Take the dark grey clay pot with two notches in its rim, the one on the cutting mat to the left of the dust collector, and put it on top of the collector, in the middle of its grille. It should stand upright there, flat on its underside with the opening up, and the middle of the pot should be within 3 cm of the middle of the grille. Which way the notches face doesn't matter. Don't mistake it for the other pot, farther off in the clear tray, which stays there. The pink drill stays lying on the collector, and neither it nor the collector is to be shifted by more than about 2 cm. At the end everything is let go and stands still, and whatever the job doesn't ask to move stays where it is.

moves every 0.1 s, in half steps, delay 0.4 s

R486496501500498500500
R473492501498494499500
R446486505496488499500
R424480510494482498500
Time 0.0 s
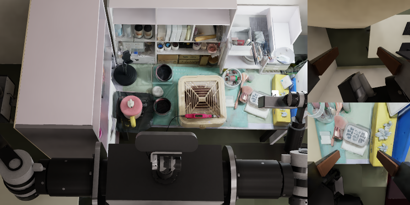C570 R617926404499597526600501497074e630913327 L363855370500600498498498400074e313846364

R399476512495478496500
R382474511494474498500
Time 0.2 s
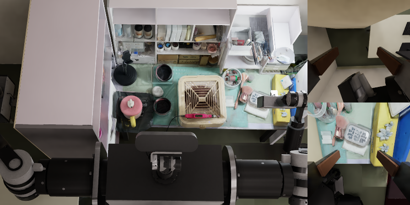C570 R615925404499597525600501499074e629913328 L363855370500600498498498400074e313846364

R375476513493474496500
R373478514493474496500
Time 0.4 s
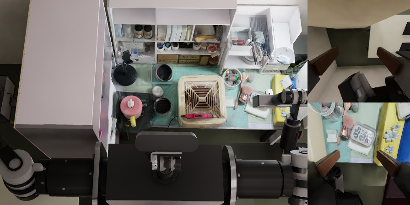C570 R611924404499597524600501502074e627912331 L363855370500600498498498400074e313846364

R373480511493472496489e430472562
R373482511493472496489e428470558
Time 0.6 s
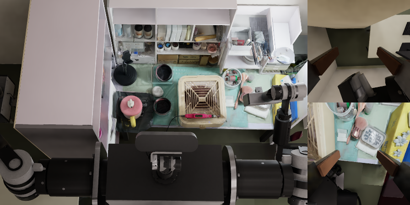C570 R597921405498598521599499513074e620911339 L363855370500600498498498400074e313846364

R373484511493472496487
R373484511493472496490
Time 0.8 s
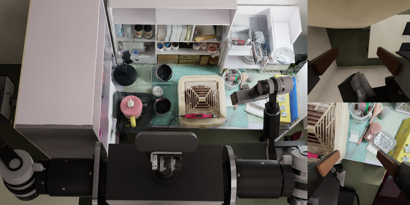C570 R583919406498598517597498522074e612909346 L363855370500600498498498400074e313846364

R373488511493474496486
R372494510493474496489
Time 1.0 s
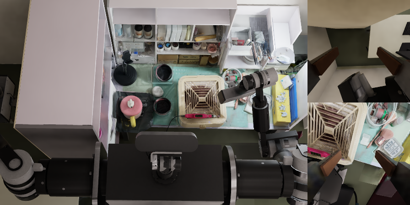C570 R570917408497599514594498533066e604906353 L363855370500600498498498400074e313846364

R372500510493472496487
R372506510493472496489
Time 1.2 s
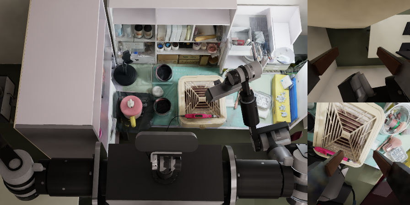C570 R560916408497599511592498540059e598903357 L363855370500600498498498400074e313846364

R380524509493474496487
R387540507493474496490e448456522
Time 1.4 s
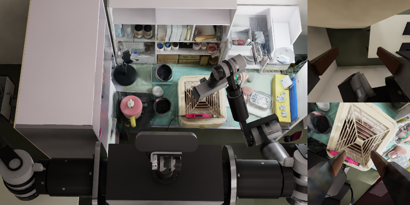C570 R542915410498600507586498551048e587898361 L363855370500600498498498400074e313846364

R421562504494484498500e473478511
R455576504
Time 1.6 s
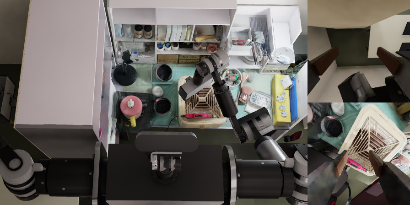C570 R532915411498600505582498558041e580894364 L363855370500600498498498400074e313846364

R477570499
R490560497
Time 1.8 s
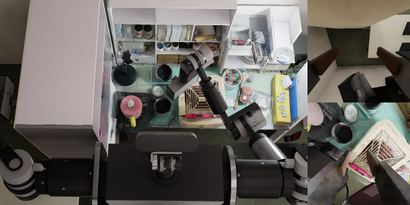C570 R516919412499600502574499567031e571889366 L363855370500600498498498400074e313846364

R497542497
R500526497e518504510
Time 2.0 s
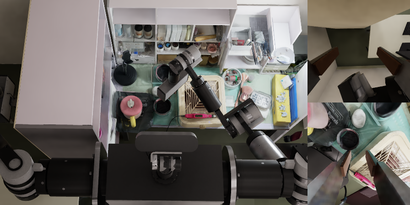C570 R509924413500600500571500570029e569887367 L363855370500600498498498400074e313846364

R500512500e518500513
R503502503
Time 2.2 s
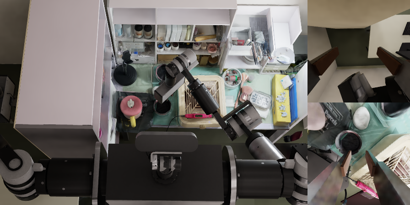C570 R507932413500600500571500571028e568888365 L363855370500600498498498400074e313846364

hold
hold
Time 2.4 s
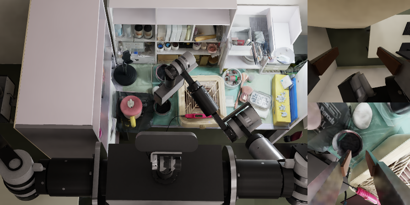C570 R506937413500600500571500571028e568889363 L363855370500600498498498400074e313846364

R500506503
R501512508
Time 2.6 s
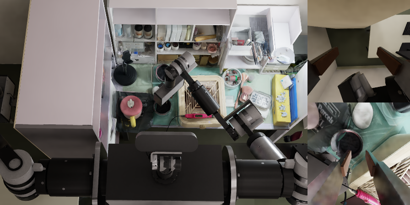C570 R506938413500600500571500571028e570889365 L363855370500600498498498400074e313846364

R502526510
R504536511
R503534505e516504506
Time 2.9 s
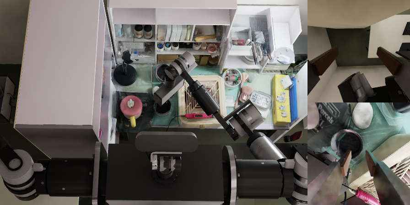C570 R506939413500600500571500571028e570889365 L363855370500600498498498400074e313846364

R500528500e518504507
R502526501
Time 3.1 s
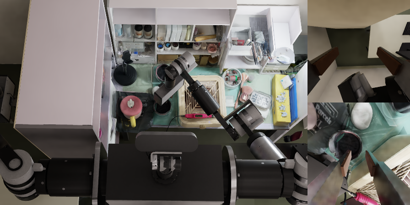C570 R506941414500600500571500571028e570889365 L363855370500600498498498400074e313846364

R500526500
R501520498
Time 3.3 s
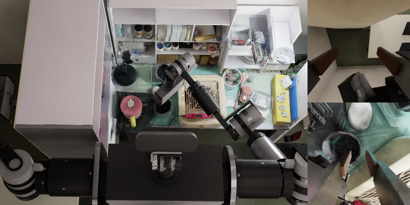C570 R506945415500600500571500571028e571890365 L363855370500600498498498400074e313846364

R501514498
R500508500502500501472
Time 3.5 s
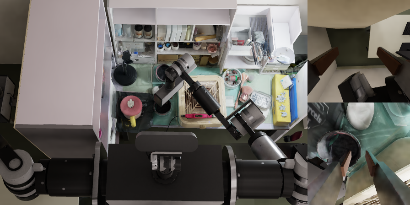C570 R506947416500600500571500571028e572890366 L363855370500600498498498400074e313846364

R500502500502500501472e510500506
R501500498500500500493e506496508
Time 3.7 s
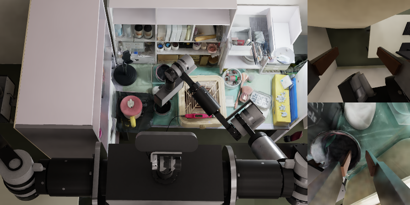C570 R507950416500600500571500571028e572890366 L363855370500600498498498400074e313846364

R501500498500500500495
R500500500500500500495
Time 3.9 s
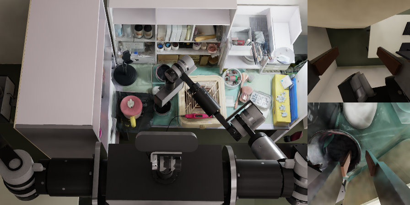C570 R507951416500600500571500571017e573890365 L363855370500600498498498400074e313846364

R500500500500500500495
hold
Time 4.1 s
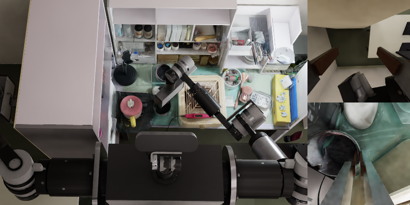C570 R506951415499600500571500571005e573891366 L363855370500600498498498400074e313846364

hold
hold
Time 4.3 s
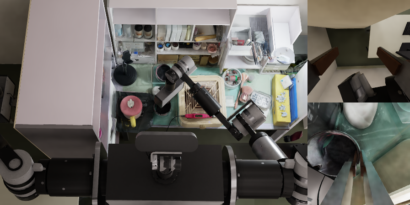C570 R507951415499600500571500571005e574891366 L363855370500600498498498400074e313846364

hold
R499490502
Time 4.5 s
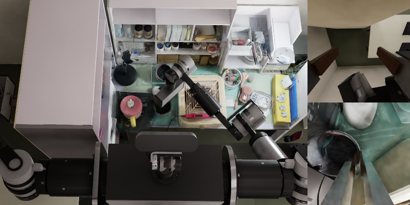C570 R507951415500600500571500570005e574891366 L363855370500600498498498400074e313846364

R500480503
R499460504
R499444507
R502422510
R507406511
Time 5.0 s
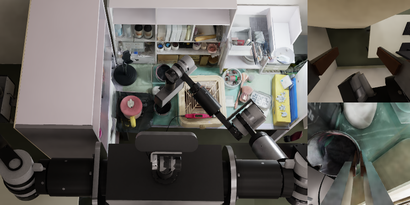C570 R507950415500600500571500571005e574890366 L363855370500600498498498400074e313846364

R524420509
R539438506
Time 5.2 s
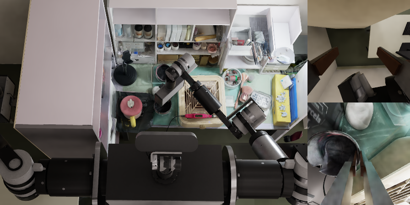C570 R507945416500600500571500571005e573889368 L363855370500600498498498400074e313846364

R536466504e530496517
R529488503e525500511
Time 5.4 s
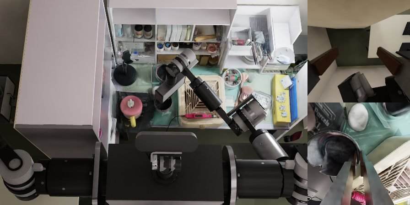C570 R507939416500600500571500571006e573887370 L363855370500600498498498400074e313846364

R516498503
hold
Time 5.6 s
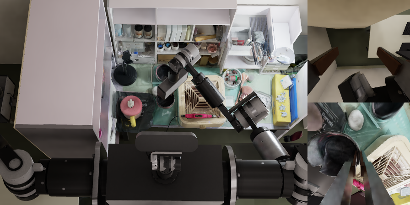C570 R511928417500600500571500571006e575885373 L363855370500600498498498400074e313846364

hold
hold
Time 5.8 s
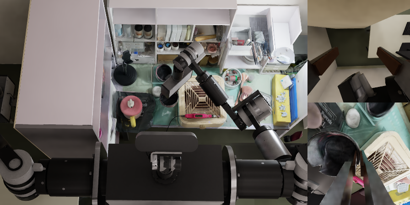C570 R514925417499600500571500571006e578885374 L363855370500600498498498400074e313846364

R512500502
R523500504
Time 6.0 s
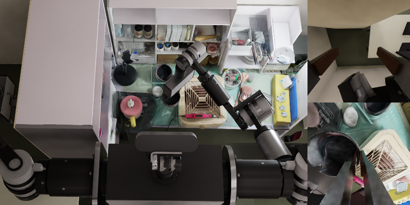C570 R515925418499600501571500570006e579885375 L363855370500600498498498400074e313846364

R545500509
R563500511
R585502511
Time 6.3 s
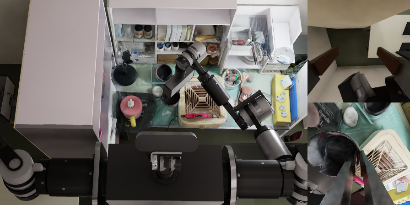C570 R516925418499600501571500571006e579885375 L363855370500600498498498400074e313846364

R600504508
R596508507
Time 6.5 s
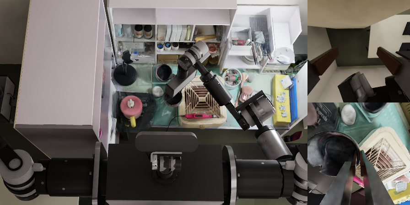C570 R519925418499600500571500571006e582886375 L363855370500600498498498400074e313846364

R586512504
R568516500
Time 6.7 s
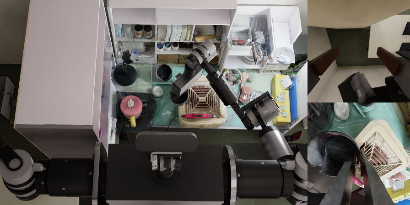C570 R524925419499600500571500571006e586887375 L363855370500600498498498400074e313846364

R552520500e532520480
R528522500e514516483
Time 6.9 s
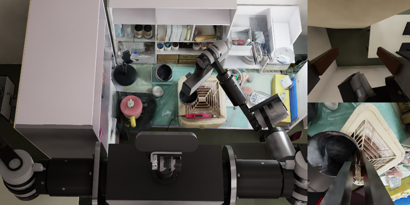C570 R535925420499600500571500571006e594889375 L363855370500600498498498400074e313846364

R510522498
R504518498
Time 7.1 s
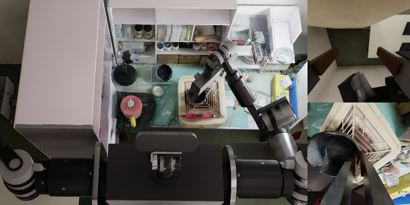C570 R544926420499600501571500571006e602891374 L363855370500600498498498400074e313846364

R500516500
R500508500
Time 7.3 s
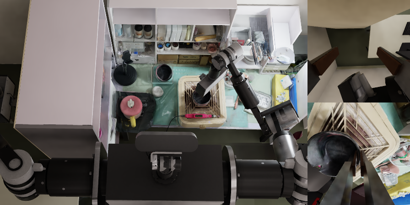C570 R550929421499600501571500571006e606894371 L363855370500600498498498400074e313846364

hold
hold
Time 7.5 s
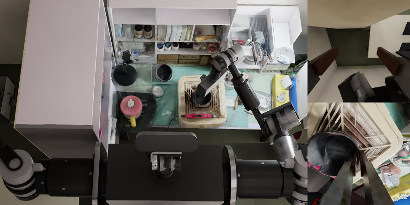C570 R551931420499600501571500571006e607895370 L363855370500600498498498400074e313846364

hold
R500500500500500500523
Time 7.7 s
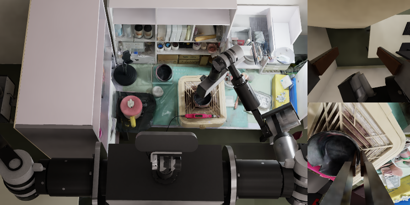C570 R551933420499600501571500570006e607895369 L363855370500600498498498400074e313846364

R500500500500500500523
R500500500500500500509
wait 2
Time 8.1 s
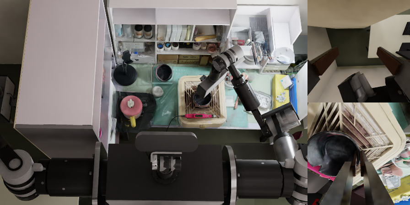C570 R551933420499600501571500570012e607895369 L363855370500600498498498400074e313846364

hold
R500494500
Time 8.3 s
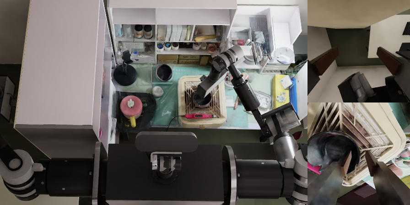C570 R551933420499600501571500570028e607895369 L363855370500600498498498400074e313846364

R500486500
R500470500
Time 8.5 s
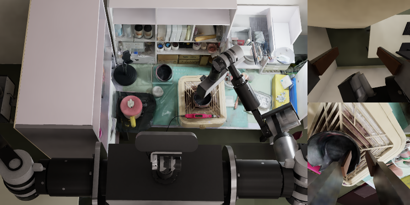C570 R551933420499600501571500570028e607895369 L363855370500600498498498400074e313846364

R499458502
R499442502
R499430502
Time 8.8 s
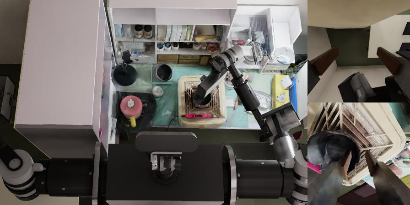C570 R551932420500600500571500571028e607895370 L363855370500600498498498400074e313846364

R497434503
R497442503
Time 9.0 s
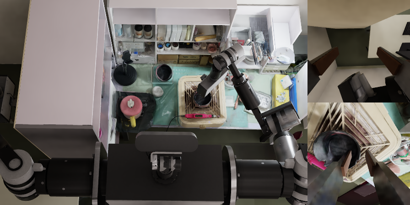C570 R551928420500600500571500571028e606894371 L363855370500600498498498400074e313846364

R500460503
R500476503
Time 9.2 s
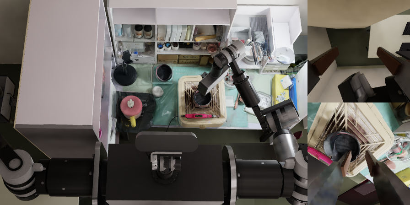C570 R552921420500600500571500571028e605891374 L363855370500600498498498400074e313846364

R500488500e486498498
R498496499e487502497
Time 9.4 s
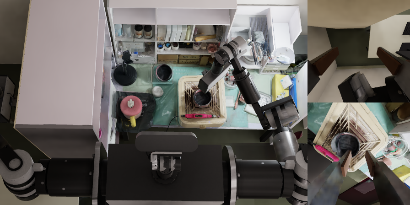C570 R551915420500600500571500571028e604889376 L363855370500600498498498400074e313846364

hold
hold
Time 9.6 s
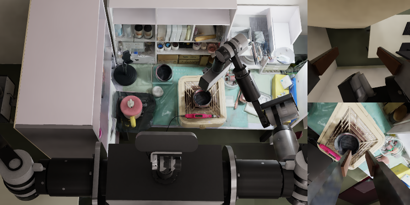C570 R551911420500600500571500571028e603887378 L363855370500600498498498400074e313846364

hold
hold
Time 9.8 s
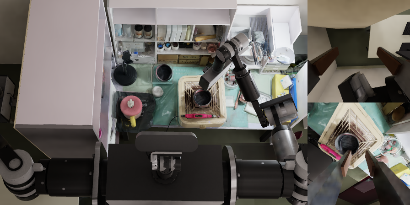C570 R552910420500600501571500571028e602887378 L363855370500600498498498400074e313846364

hold
hold
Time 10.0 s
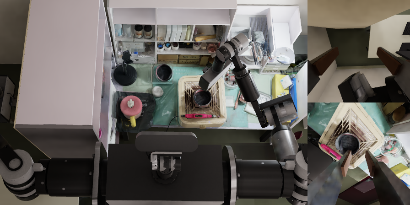C570 R551910420499600500571500571028e602887378 L363855370500600498498498400074e313846364

hold
hold
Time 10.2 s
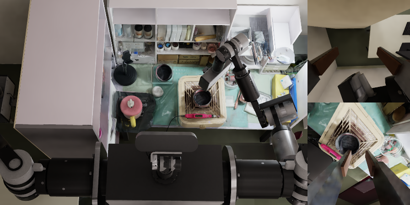C570 R551910420499600500571500571028e602887378 L363855370500600498498498400074e313846364

hold
hold
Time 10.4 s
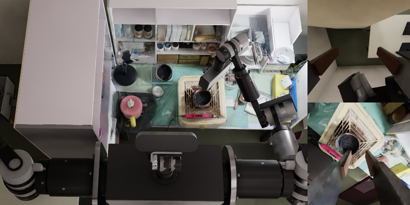C570 R551910420499600500571500571028e602887378 L363855370500600498498498400074e313846364

hold
hold
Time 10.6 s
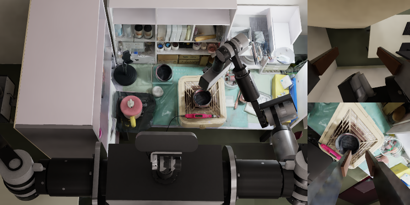C570 R551910420499600500571500571028e602887378 L363855370500600498498498400074e313846364

hold
hold
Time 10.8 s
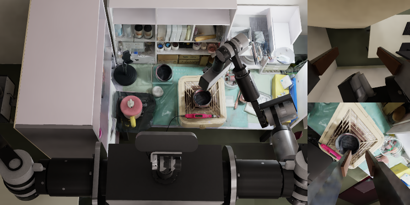C570 R551910420499600500571500570028e602887378 L363855370500600498498498400074e313846364

done
